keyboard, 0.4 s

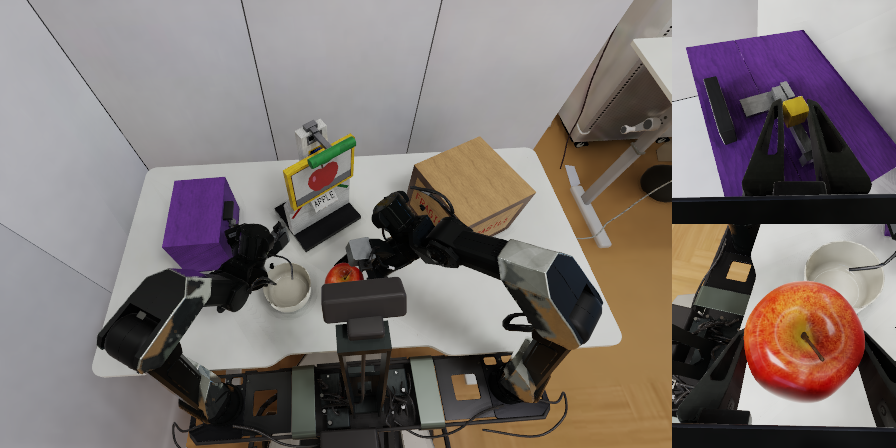R 6 679 270, -77 59 -23, -28 1 96, 76. L -252 746 431, -38 43 82, 17 90 -39, 21. Camera 829, -2 86 52, 100 2 0

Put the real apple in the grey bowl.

R> x40 L> r1 w1 i1 z15
